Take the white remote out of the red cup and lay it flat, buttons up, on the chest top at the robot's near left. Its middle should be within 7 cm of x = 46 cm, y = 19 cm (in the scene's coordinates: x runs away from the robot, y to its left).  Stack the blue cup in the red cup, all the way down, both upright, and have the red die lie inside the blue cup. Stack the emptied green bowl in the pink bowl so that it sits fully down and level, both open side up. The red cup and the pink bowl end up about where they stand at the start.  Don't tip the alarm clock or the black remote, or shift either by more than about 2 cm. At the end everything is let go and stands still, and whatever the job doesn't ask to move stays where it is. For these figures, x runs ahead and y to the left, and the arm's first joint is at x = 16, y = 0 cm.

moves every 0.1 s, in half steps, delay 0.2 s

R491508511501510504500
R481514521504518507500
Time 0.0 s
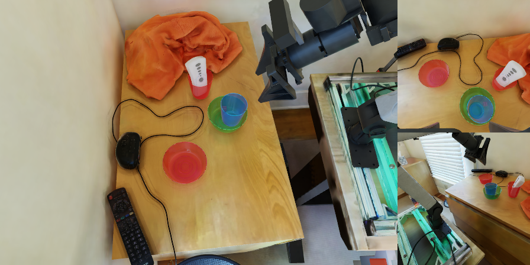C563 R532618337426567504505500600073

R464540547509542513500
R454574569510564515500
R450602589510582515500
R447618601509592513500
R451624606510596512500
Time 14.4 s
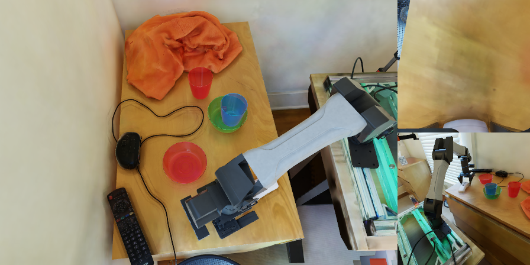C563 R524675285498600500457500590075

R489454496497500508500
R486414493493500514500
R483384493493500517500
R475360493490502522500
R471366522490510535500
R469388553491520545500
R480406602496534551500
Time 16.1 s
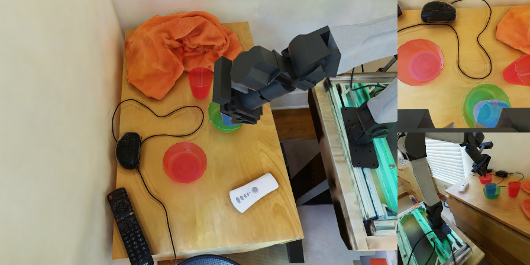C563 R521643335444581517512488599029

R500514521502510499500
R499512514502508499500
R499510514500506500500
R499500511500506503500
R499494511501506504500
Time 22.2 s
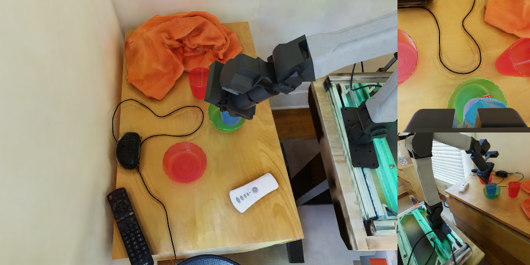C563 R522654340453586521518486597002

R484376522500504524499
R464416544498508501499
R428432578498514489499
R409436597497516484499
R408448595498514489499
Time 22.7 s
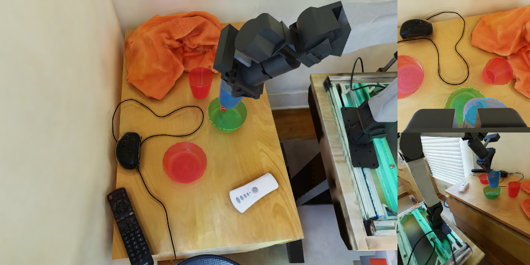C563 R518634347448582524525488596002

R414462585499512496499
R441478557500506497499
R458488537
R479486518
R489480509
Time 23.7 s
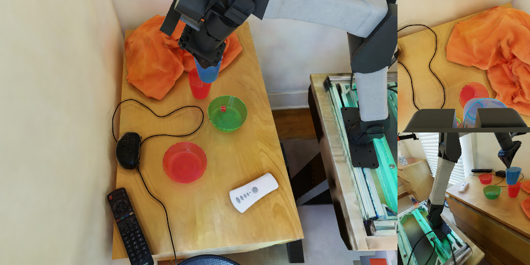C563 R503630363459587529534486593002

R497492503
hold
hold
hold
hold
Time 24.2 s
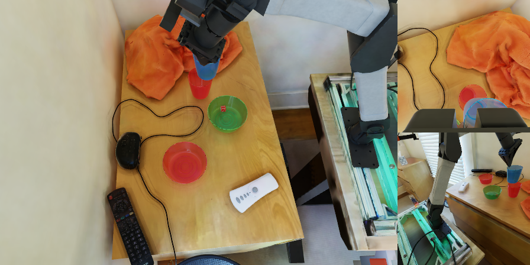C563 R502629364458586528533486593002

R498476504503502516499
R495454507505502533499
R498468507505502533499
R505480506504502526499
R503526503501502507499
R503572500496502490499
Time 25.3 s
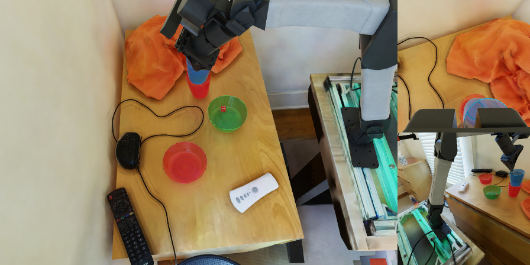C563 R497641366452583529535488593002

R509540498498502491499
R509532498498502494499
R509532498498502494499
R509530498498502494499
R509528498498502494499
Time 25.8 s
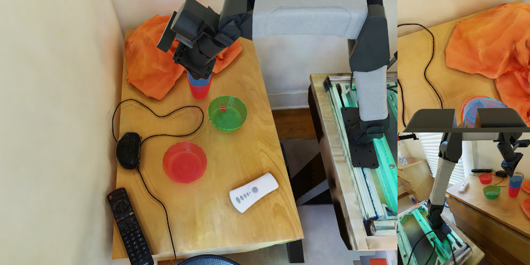C563 R497646366456585528534487593002

R509526498
R509522498
R509520498
R509520498
R509518498
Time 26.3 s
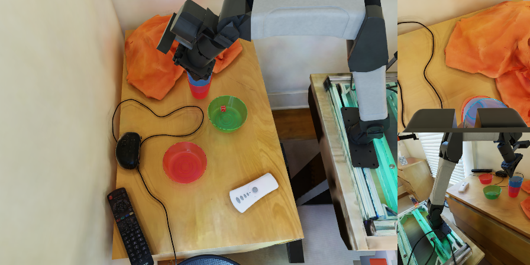C563 R498647366457586527534487593002

R504512499
R502506499
hold
hold
hold
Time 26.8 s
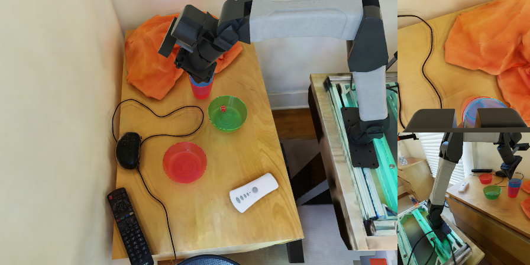C563 R499649366458587527534487593002

hold
R500498500500500500514
R500498500500500500514
R500498500501500502513
hold
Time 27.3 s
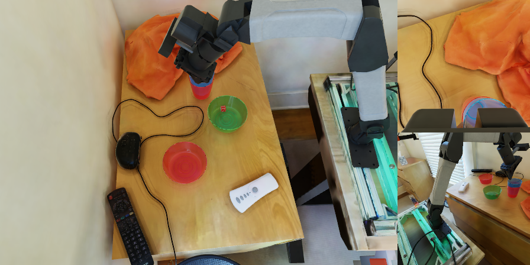C563 R499650366458587527534487593010

hold
R500494500
R500494500
R500450500504500510500
R502408499506500522500
R504386499507500526500
R506374498508502530500
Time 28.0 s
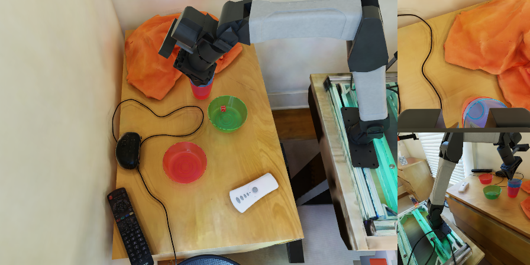C563 R499649366458586527534488593016

R513408494502518527500
R522450489498534523500
R535498483492556518500
R543520479486572517500
R545530472484582522514
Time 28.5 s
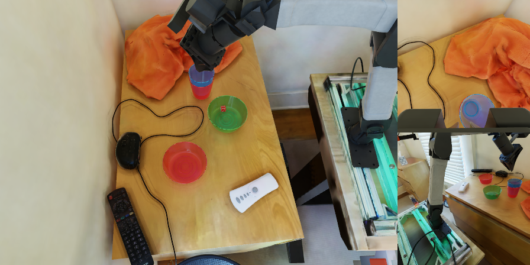C563 R502636366449579535549493587016

R543530473484588527514
R539528477486590530507
R535530480488588532500
R525526483491578529500
R519520486492566528500
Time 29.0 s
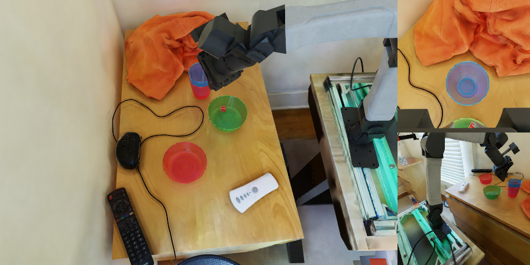C563 R512648361464580547582504557030

R509504492495550525500
R505498493499536520500
R500508494499522508500
R500526494500512497500
R500524494500504494500
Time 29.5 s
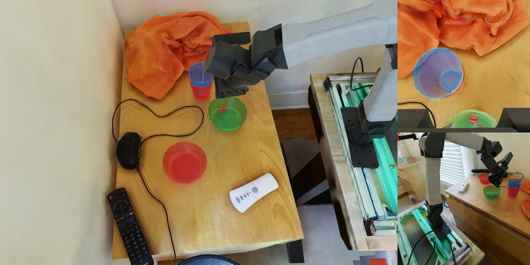C563 R516656359475580555596514524030

R503522495500502494500
R502510493
R500504494
R502504493
R502504493
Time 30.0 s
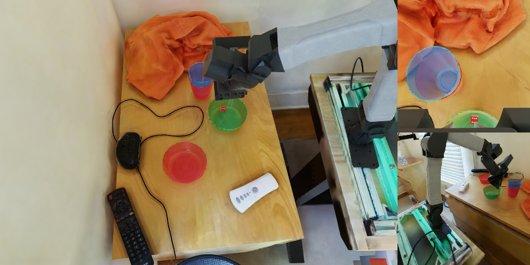C563 R516658359477580555597514520030

R502504496
R503504497
R503504500
hold
hold
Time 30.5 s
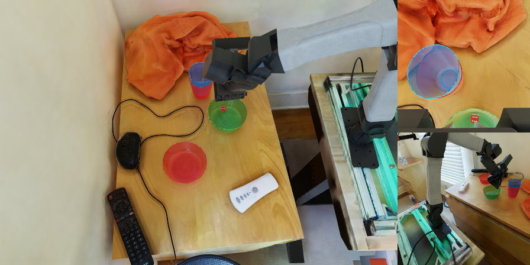C563 R516658358477580556597514520030

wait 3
R500506500500496497500
R502510499502492496500
R504526499501490492500
R507540499500490487500
R510552499500492484500
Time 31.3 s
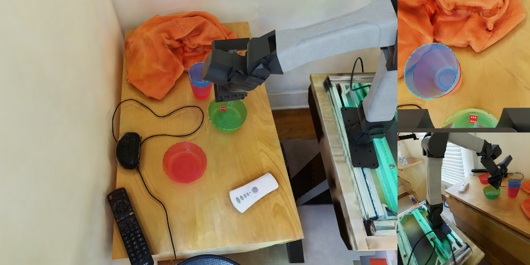C563 R516660358478580556597512521030

R510558499498494483500
R510552499498494486500
R507544499498496489500
R504528499499496493500
R502520499
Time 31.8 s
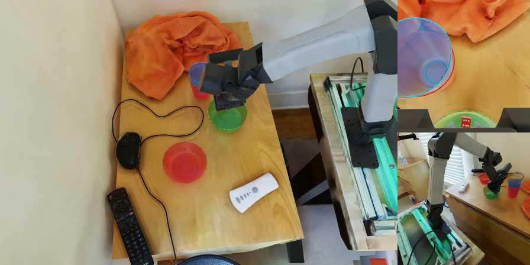C563 R519670358486582555597501523030

R498510501
R497506500
R497504500
R497504500
R497504500
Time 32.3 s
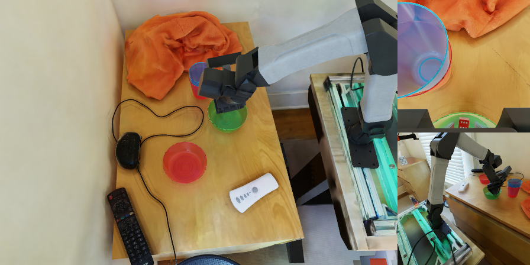C563 R519672358488583555597499523030

R497504500
hold
hold
hold
hold
hold
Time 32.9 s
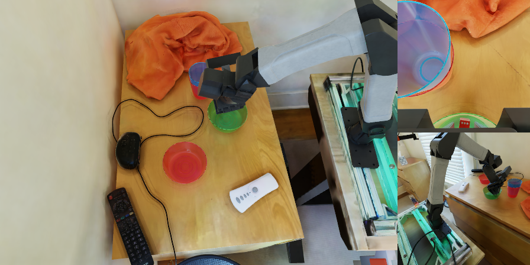C563 R519673358487583555597499525030

R500500500497500500471
R500500500497500500471
R500500500499500498485
R500500500500500500489
R498500501500500500489
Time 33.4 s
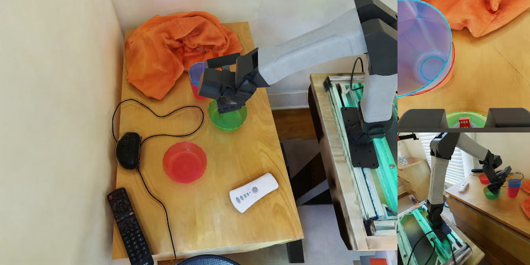C563 R519673358487583554597499525012

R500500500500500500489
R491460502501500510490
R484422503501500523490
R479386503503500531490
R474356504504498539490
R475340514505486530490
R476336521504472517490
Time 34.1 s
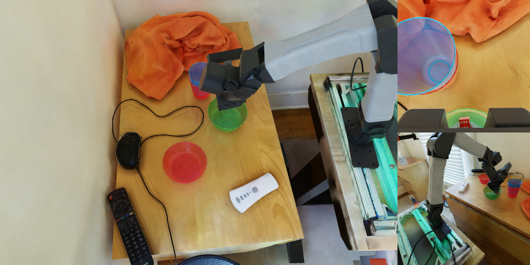C563 R517663357478581554596509526012

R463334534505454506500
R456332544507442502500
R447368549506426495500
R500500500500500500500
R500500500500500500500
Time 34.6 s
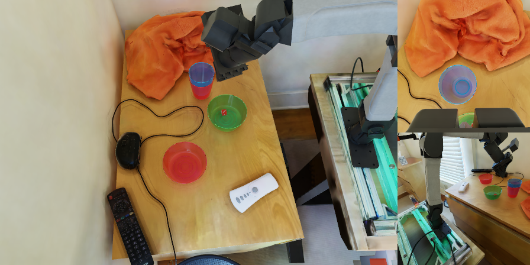C563 R510634364462579548586511549000

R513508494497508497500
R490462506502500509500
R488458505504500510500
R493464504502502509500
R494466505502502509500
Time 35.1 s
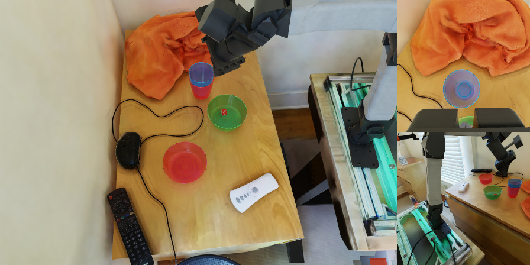C563 R511639364465581547586508550000

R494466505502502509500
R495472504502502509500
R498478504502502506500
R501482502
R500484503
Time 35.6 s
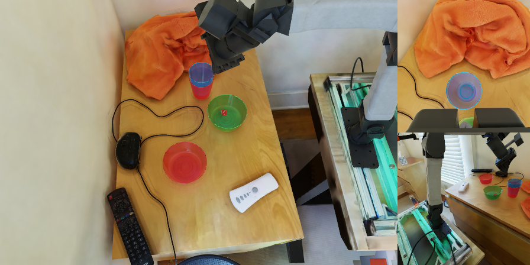C563 R510637364464580547586510550000

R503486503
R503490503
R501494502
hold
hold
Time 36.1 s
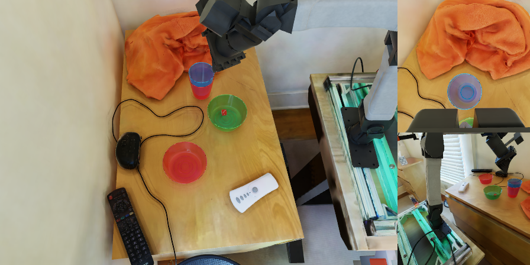C563 R510635364462579548586511550000

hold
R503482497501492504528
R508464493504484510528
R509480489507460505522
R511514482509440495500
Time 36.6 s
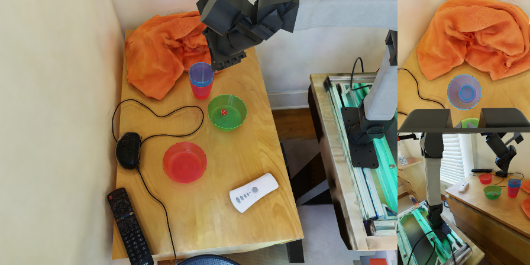C563 R510632364459577549585513551028

R519562476513422478500
R521590469514412470500
R521592466515404468500
R518578466516400473500
R517574467515402474500
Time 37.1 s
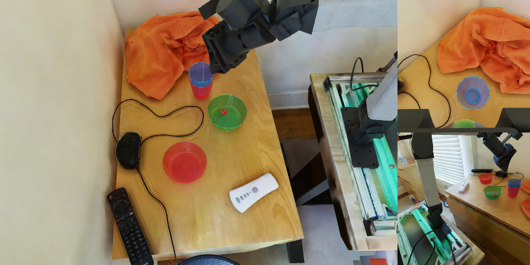C563 R511635362444575535558506581029

R515580468513404475500
R513582473509414477500
R513588475506424476500
R511586480502442477500
R514590480499458477500
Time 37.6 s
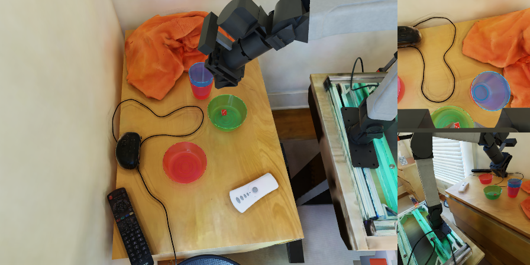C563 R512642358440579514515494599029

R515576484497472481500
R515562487497482484500
R515554490497488487500
R513552491495492488500
R513552491495494488500
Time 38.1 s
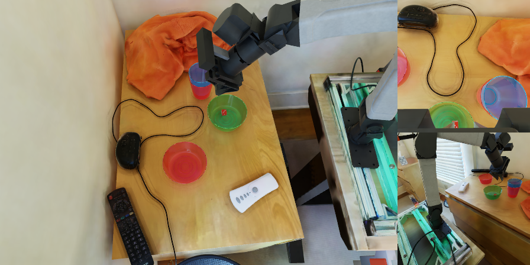C563 R512647357442582504494491599029

R513552491495494488500
R510544494496496490500
R505526496498496494500
R500508500
hold
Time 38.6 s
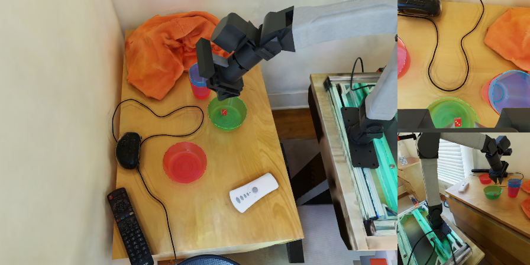C563 R514654356447585501491493599029

hold
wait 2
R500506500500498497500
R498512501500494497500
R500528500499492493500
R500540500498492489500
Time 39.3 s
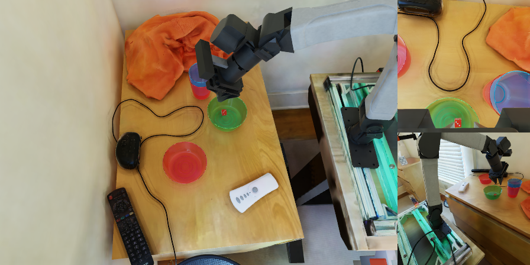C563 R514654356447585500490493599029

R504550499498494486500
R504552499497498484500
R504546499497498487500
R504540499498500489500
R502526499498500491500
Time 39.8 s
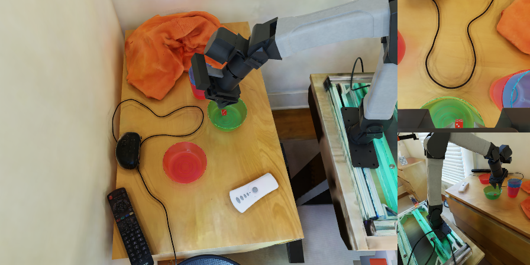C563 R515665355456590497486497599029

R500516500
R497504500
R496498501
R496496501
R496496501
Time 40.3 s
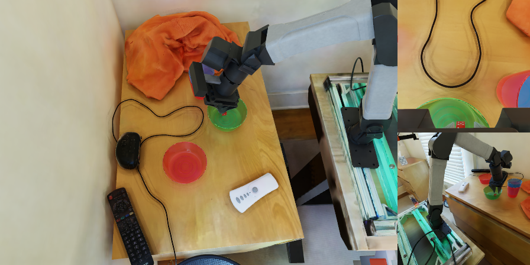C563 R516670355460592496486498599029

R496496501
R496496501
R496496501
R496496501
R496496501
R496496501
R496494501
R496494501
R496496501
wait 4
R500500500500500500472
R500500500500500500472
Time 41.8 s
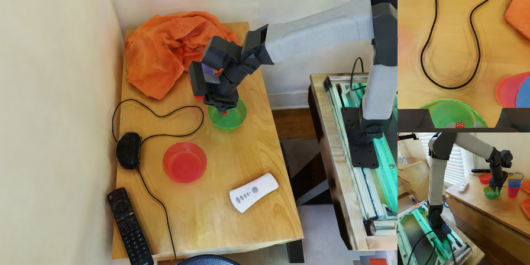C563 R516669355459591496486498599029

R500500500500500500486
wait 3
R494462502504500510500
R489424502506500522500
R485390505508500530500
R484362506510500536500
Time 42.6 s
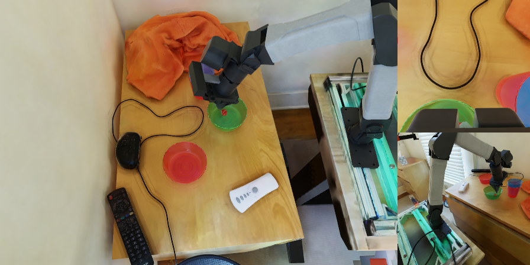C563 R516669355459591496486498599000

R483350514508508530500
R483352523504516523500
R469372540499528514500
R462390554495538507500
R444416573494552508500
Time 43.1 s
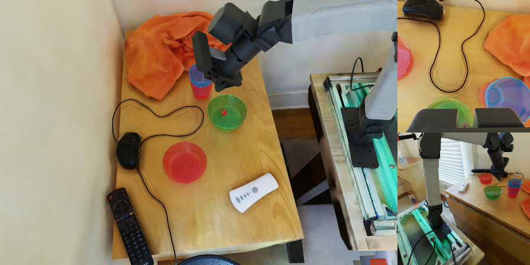C563 R512646357447585500489493599000

R437448583491560508500
R448496577490560506500
R455522568491554508500
R471530546494540505500
R476524531495530504500
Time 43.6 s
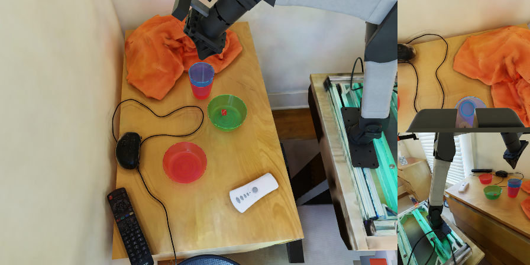C563 R501631371444582513519498598000

R486508517498520504500
R489496512500512506500
R492492509502508506500
R492492509502506506500
R494494508503506503500
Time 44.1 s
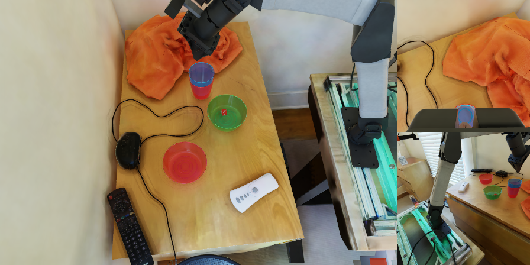C563 R498636375446582518533501595000

R497494508503506503500
R495494507
R498498504
hold
hold
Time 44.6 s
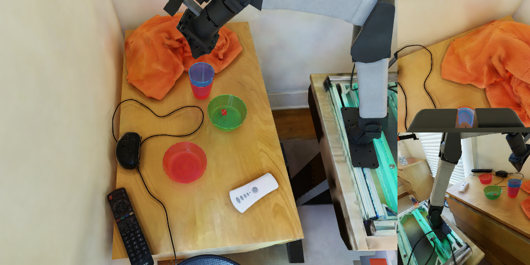C563 R497635376445581520535500594000

hold
hold
R515470484503490503528
R532438470507482508528
R558464436508460501522
R577494409509440495500
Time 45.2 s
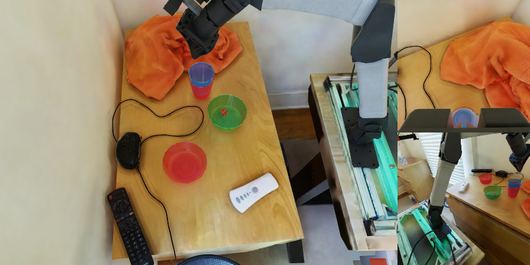C563 R498635376445581521535500594028

R577550399509432489500
R567598397508430485500
R557612416505442485500
R549600434504452486500
R533560453503464495500
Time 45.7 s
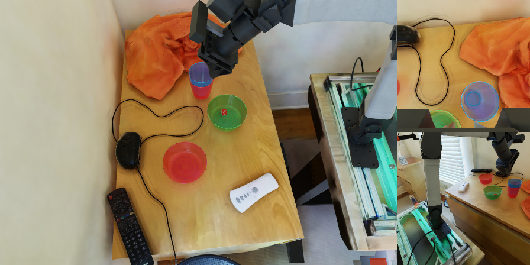C563 R510642363444582509507494600028

R521528463503472500500
R515526471500480497500
R513538475496484490500
R513532478496488490500
R513530478496488490500
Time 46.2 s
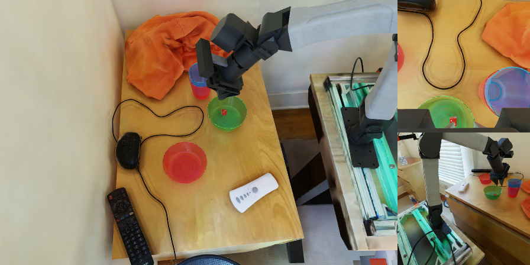C563 R515655358448585502492493599028

R511524480496490493500
R511520480498490494500
R511518480498490494500
R511520480498490494500
R511518482498492494500
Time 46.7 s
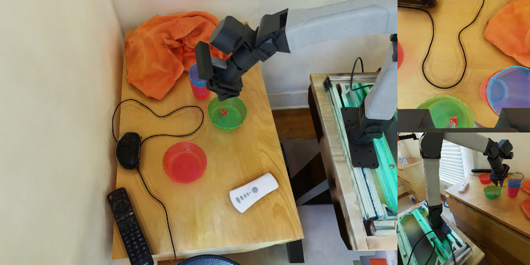C563 R515657358449586501490493599028

R508514488497494497500
R506508495
R503502497
hold
hold
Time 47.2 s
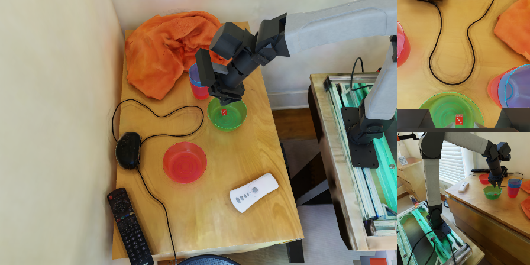C563 R517660355451587498486495599028

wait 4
R499504498500502497500
R499510498
R500526497499504493500
R503540497498504489500
R506552498497504484500
R509556498497504484500
R508550501498504486500
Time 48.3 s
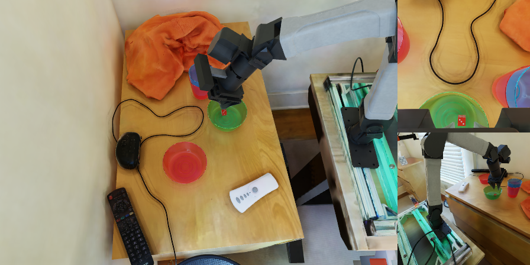C563 R517665354456590496485497599028

R508544501497504487500
R506532500499504490500
R504522502499504493500
R500510503
R500504503
